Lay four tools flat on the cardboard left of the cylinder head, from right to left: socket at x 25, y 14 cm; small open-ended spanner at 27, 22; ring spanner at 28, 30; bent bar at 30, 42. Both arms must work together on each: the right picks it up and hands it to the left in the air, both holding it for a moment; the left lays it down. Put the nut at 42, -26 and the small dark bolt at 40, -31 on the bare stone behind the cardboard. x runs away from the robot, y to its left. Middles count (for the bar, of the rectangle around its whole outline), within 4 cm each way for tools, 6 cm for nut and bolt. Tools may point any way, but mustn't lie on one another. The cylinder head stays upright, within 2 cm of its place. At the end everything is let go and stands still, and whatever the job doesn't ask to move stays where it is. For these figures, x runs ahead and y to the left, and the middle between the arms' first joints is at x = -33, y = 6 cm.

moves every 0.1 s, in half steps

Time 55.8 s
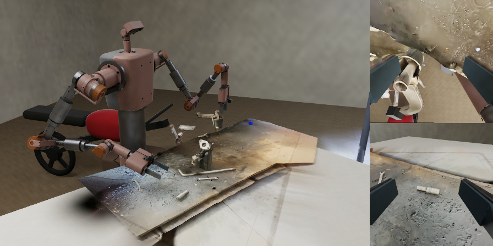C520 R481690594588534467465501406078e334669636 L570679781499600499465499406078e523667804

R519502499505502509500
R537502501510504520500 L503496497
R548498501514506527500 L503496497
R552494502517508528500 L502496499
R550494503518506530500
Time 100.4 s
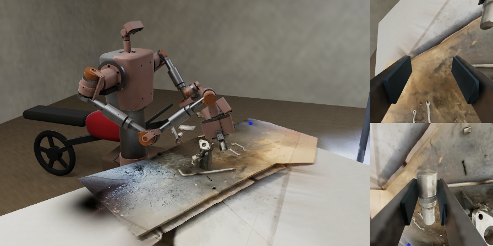C520 R554677629529596505404529501023e466652614 L565665662554568451416545470050e521655770

R541502542500482489490
R541500540500484489490
R540498538498484490490
R541498540498482490490
R540492543500482489490
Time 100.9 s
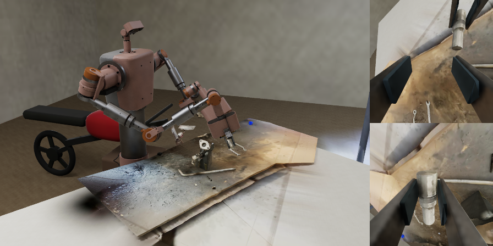C520 R565677639536593510408537485023e469650618 L565665662554568451416545470050e521655770

R536488544500482489490
R526470552498482490490
R518454559498482490490
R499448549499486492490
R481448535500492494490
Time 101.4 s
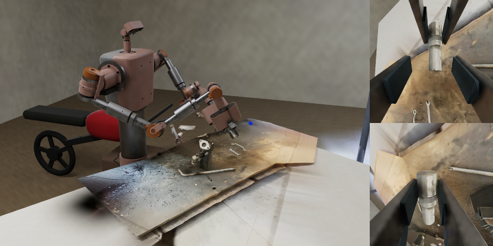C520 R568668652542590514415544472023e472647622 L565665662554568451416545470050e521655770

R485470518
R498490505
hold
hold
L499500498500500500484
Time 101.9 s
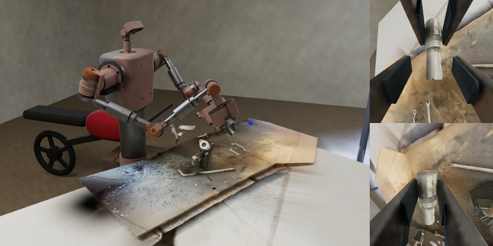C520 R567665653543589515416545470023e472647623 L565665662554568451416545470045e521655770

L497502499500500500484
L496502500500500500494
L496502500
hold
L499500498500500500466
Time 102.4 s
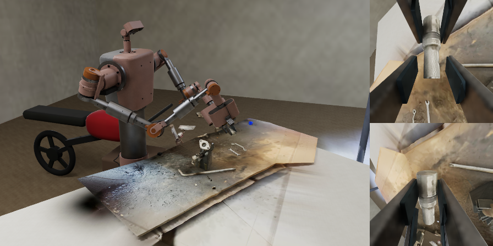C520 R567665653543589515416545470023e472647623 L564666662554569451416545470034e521655770

L499500498500500500466e508494504
L500500500500500500480e508494504
L500500500502500499480
L499500498500500500480
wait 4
R500500500500502500522
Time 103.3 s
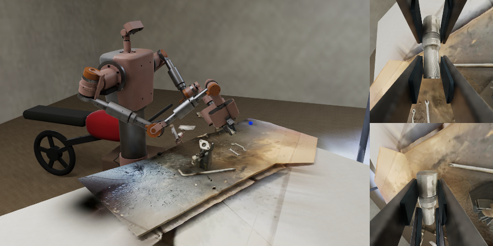C520 R567666654543589515416545470023e472647623 L564666663554569452416545470021e521655770

R500500500500500500522
R500502500500498500513
hold
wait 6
L504538516496500508490e496520523
L515624558490496529490e486564582
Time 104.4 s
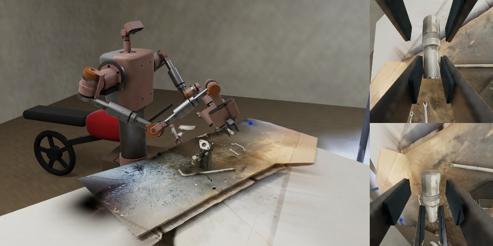C520 R567665653543589515416545471044e472647623 L564671664550570449414540469021e520658776

L521712618485488551490e467602647
L513738660481482556490e446606685
L504706669482478549490e437584680
L500630624486482531490e452548627
L500554558494492513490e476518556
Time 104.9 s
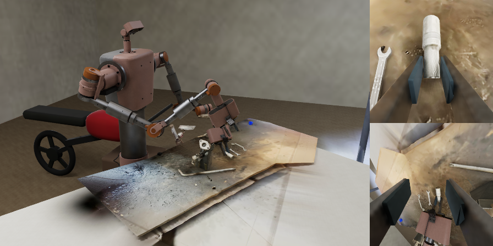C520 R567665653543589515416545471044e472647623 L567717697530578445411502454021e510677811

L498510511
hold
hold
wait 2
L500502500
L500502500500500500530
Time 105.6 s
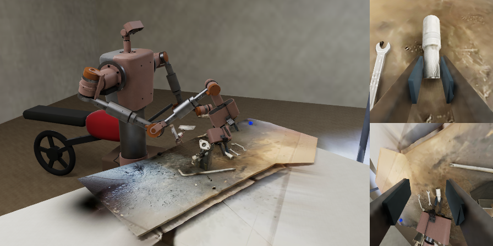C520 R567665653543589515416545471044e472647623 L567718698529577444411500453026e509678812

L500502500500500500530
L501500502500500500519
L501496502
L500486500
L500476500
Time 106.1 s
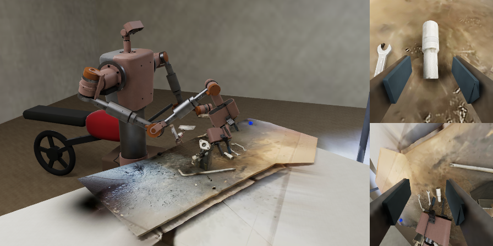C520 R567665653543589515416545471044e472647623 L566717698529577444411500454050e509678812

L500484500
L500494500
hold
hold
R479502491500500500490
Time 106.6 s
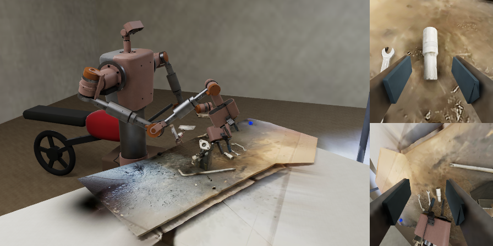C520 R567665653543589515416546471041e471648622 L566714697529577443411500454050e510677812

R461504482500500500490
R453504473
R455502470
R453502466502508506500
R454502468506514511500
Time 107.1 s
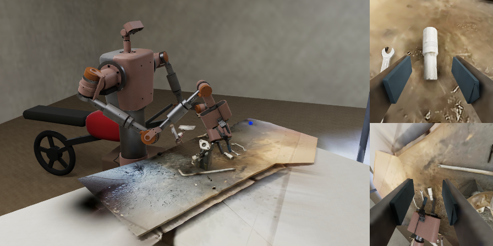C520 R555666647541590515414544474035e466653618 L566714697529577443411500454050e510677812

R454500468509520514500
R454500468512524515500
R456500467512526515500
R455502466510528515500
R456504467509528514500
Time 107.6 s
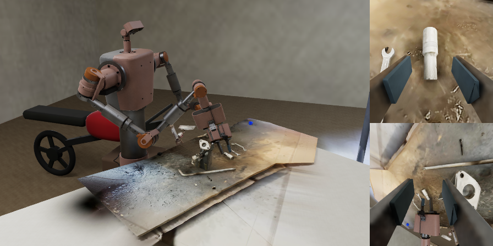C520 R543666639532593516405533500035e464656616 L566714697529577443411500454050e510677812

R456506467509530512500
R456512467508530510500
R456514469508530510500
R458522473510530509500
R459528477509530507500e469530490
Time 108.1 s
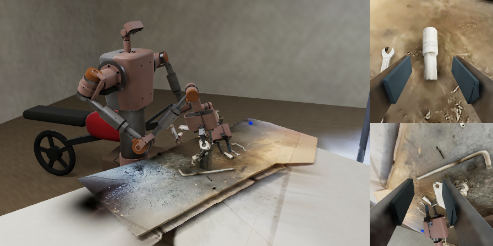C520 R533669632528595515407524527035e459661615 L566714697529577443411500454050e510677812

R462536484507532506500e464534494
R464540490507532506500
R465544498508532505500
R465546504508530504500
R469548509507530502500
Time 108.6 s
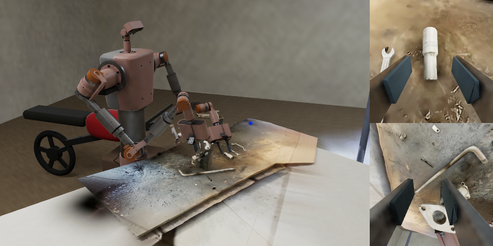C520 R523681629528595513420516558035e448671618 L566714697529577443411500454050e510677812

R471548513509532501500
R477548517509532501500
R479550518509532501500e450532521
R482550522509532501500e449530519
R486550525508530499500
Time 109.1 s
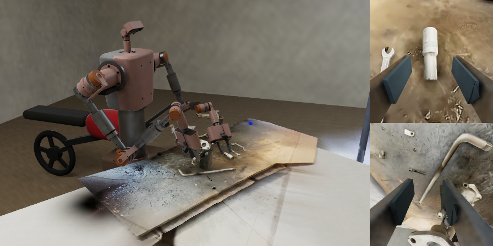C520 R518693634532594512442510581035e436680625 L566714697529577443411500454050e510677812

R492552524509530496500
R493550526509530496500
R493532515506518500500e469514514
R496528512506514500500e474510510
R502530510506518498500
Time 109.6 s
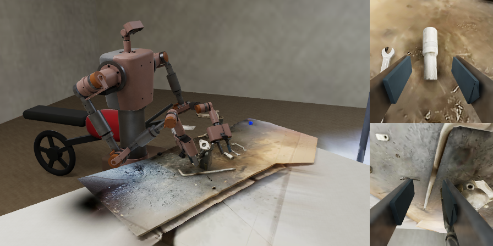C520 R518702638537592511460505592035e426684632 L566714697529577443411500454050e510677812

R497530510504516499500
R497520510504510499500
R498518505504510499500
R500518504504510499500
R499514503504508499500
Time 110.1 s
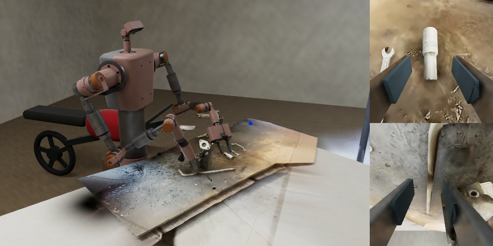C520 R517707640539591510469503595035e421686636 L566714697529577443411500454050e510677812

R499512503504508499500e487502528
R501514502502508499500e486502531
R500514504504510499500
R499512503504508499500
R498506501
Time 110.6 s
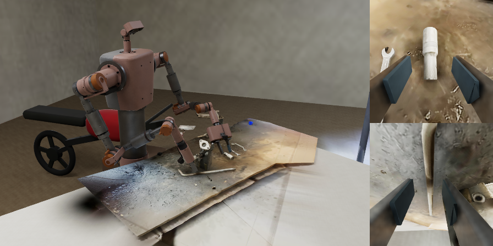C520 R517710640541591510476501597035e418687642 L566714697529577443411500454050e510677812

hold
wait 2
L503478480504504494500e510492475
L507416429512512476500e531472418
L509336377518518457500e552442359
L503282360520520445500e554412330
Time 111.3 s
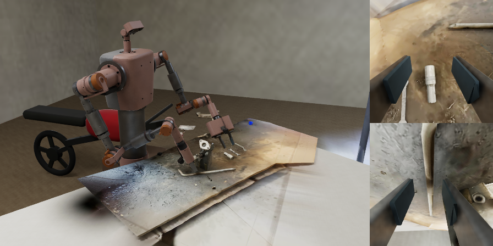C520 R517711640541591510477500597035e417687642 L568693682541576449410523463050e516670794

L492274377518516446500e543402341
L488334421511508462500e523424391
L492424467504502483500e508464454
L497484493
hold
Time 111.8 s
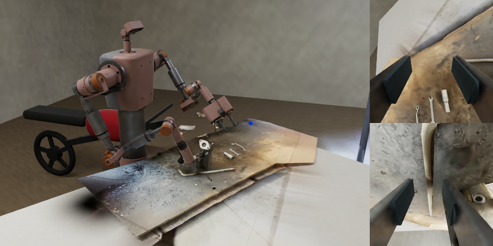C520 R517711640541591510477500597035e417687642 L567665668554569451416545470050e522657774

hold
hold
R503514501
R503524501
R501522502
R501518502
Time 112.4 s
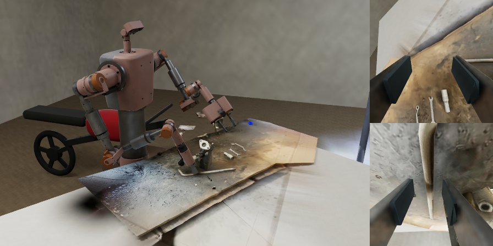C520 R518714641542590510477500597035e416687642 L567665668554569451416545470050e522657774

R500516500
R500514500
R500514500
R500512500
R500512500
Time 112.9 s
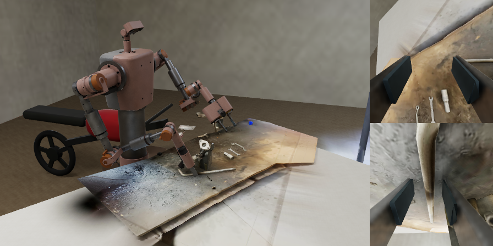C520 R518718640541590510478500597035e414687642 L567665668554569451416545470050e522657774

R500508500
R498504501500498500465
R500502500500498500465
R500500500500500500486e500498511
R501500502500500500487e500498511
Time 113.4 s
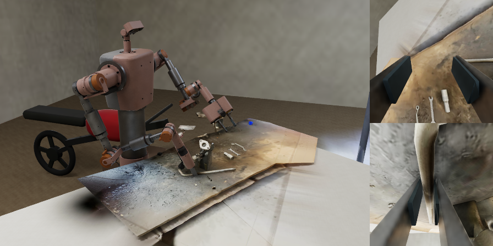C520 R518718641541590510476500597014e414687643 L567665668554569451416545470050e522657774

R500502500500500500487
R500500500500500500487
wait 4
R502474493497496499490
R506448487497494499490
R523430464492482495490
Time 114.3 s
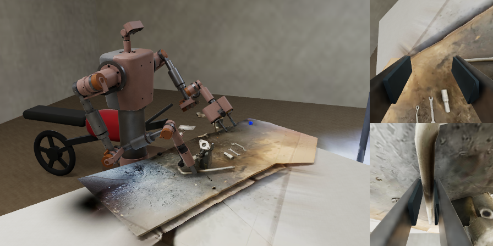C520 R518713639540591510471502596013e418686640 L567665668554569451416545470050e522657774

R539418445486470490490
R548424433484468491490
R553432431484466491490
R533460458492482495490e536480437
R511484485e510492471
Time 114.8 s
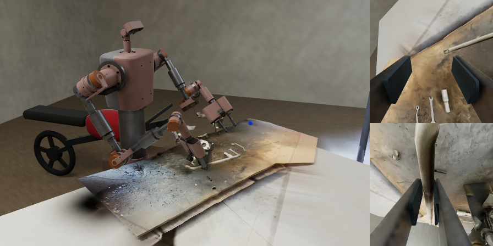C520 R528698625544589510452514586013e431682624 L567665668554569451416545470050e522657774

hold
hold
hold
hold
R531474480494486496490
R559448459487470494490
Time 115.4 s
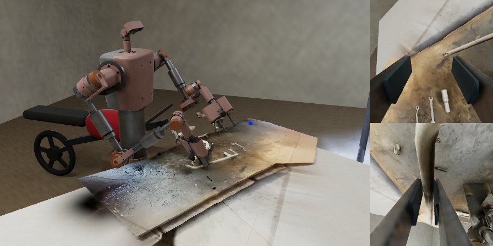C520 R531695623543589511444517581013e435679621 L567665668554569451416545470050e522657774

R578436462485468493490
R585434481485468493490
R583438510485466493490
R583438527485466493490
R565450536485466493490
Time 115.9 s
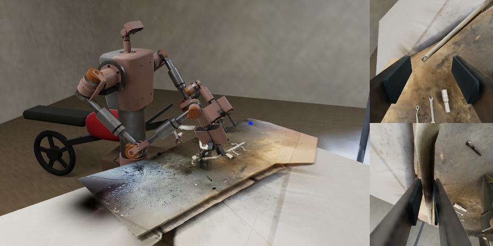C520 R551680622545588512423532556013e453666613 L567665668554569451416545470050e522657774

R548464537483466494490
R540472538483466494490
R536476540485468493490
R536478540485468495490
R535482542483466496490
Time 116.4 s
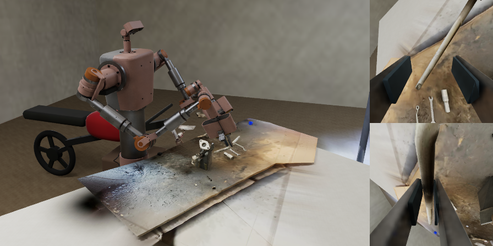C520 R562674632546588513413542524013e462657614 L567665668554569451416545470050e522657774

R533484543483466496490
R534484545483466496490
R530480544484466497490
R528478547484466497490
R519464555484468497490
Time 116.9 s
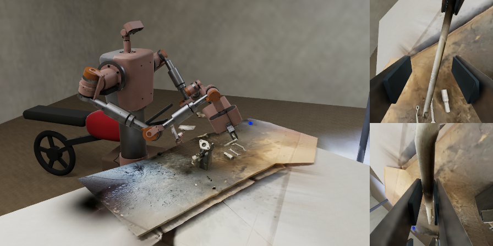C520 R569669644544589514412546488013e470648616 L567665668554569451416545470050e522657774

R511450564484466497490
R494444551489474500490
R481448535494486500490
R487472518497494499490
R498492505
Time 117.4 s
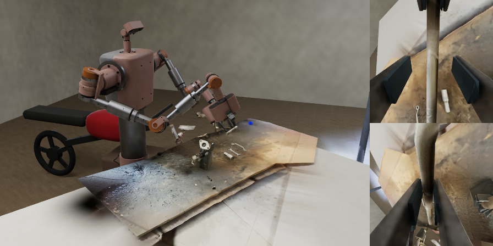C520 R568658653543589514416545471013e475641620 L567665668554569451416545470050e522657774

hold
hold
hold
L500500500500500500460
L500500500500500500460
L500500500500500500470
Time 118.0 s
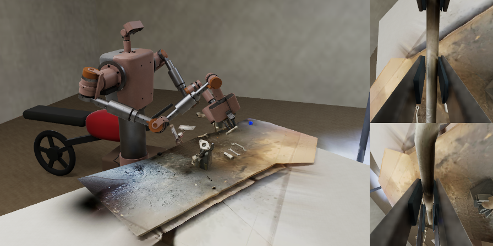C520 R568658653543589514416545471013e475641620 L567665668554569451416545470015e522657774

L500500500500500500485
L502500499500500500487
L500500500500500500487
L500500500500500500487
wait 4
R500500500500500500534
R500500500500500500534
R500500500498498501520
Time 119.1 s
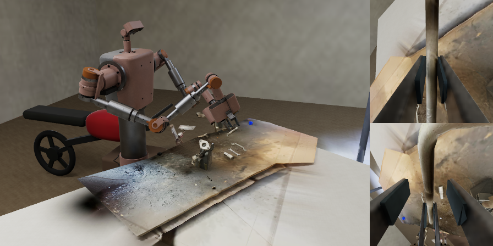C520 R568658653543589515416545471047e475641620 L567667669554570453416545471013e522657774

hold
hold
hold
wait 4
L520522520503496503490e504504511
L575580574515488516490e517508540
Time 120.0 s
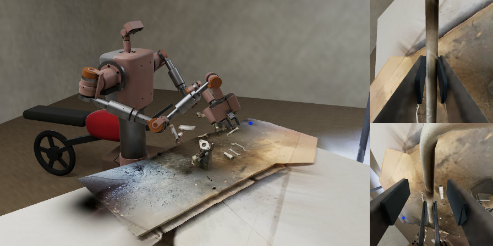C520 R568657654543589515416546471047e475641620 L568667669554570453416545470013e522658774

L633644649525476533490e531508576
L669682727528464547490e540508607
L604608651515476529490e524504570
L596602676510472533490e523500579
L602620731505464547490e529494605
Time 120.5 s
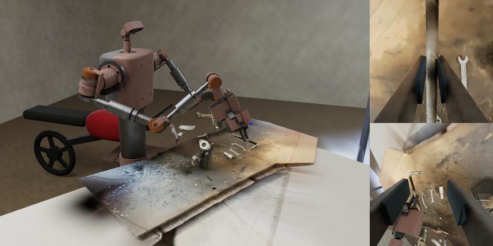C520 R568657654543589515416546471047e475641620 L600704716532592477413520456013e529659796

L576580679505468530490e519496574
L551554654498474524490e513494568
L545550654492476529490e512490572
L541538643496474523490e511490562
L516512560496488508490e504496528
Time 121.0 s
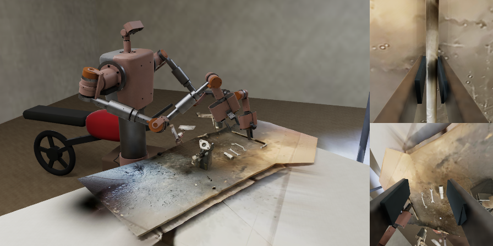C520 R568657654543589515416546471047e475641620 L613717756516597482423501436013e533657814

L501502508
hold
hold
hold
L500504500
L500508500
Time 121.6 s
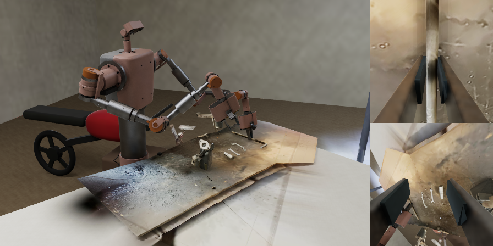C520 R568657654543589515416546471047e475641620 L613718756516597481423500436013e533657814

L498508501500500500529
L498506501501500502529
L498500501501500502517
L498496501
L498486501
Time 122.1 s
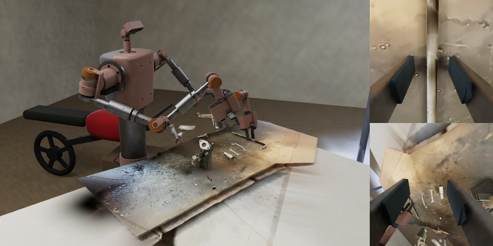C520 R568657654543589515416546471047e475641620 L613717756516597481423500436042e533657814

L498478501
L500474500
L500474500
L500474500
L500474500
